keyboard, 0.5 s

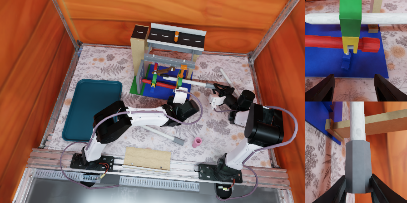R 345 832 532, -49 20 85, 5 -97 25, 28. L 142 829 460, 15 52 84, 98 2 -18, 49. Camera 940, 1 88 47, 100 -2 0

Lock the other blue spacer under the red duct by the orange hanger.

R> a13 f2 w2 x28
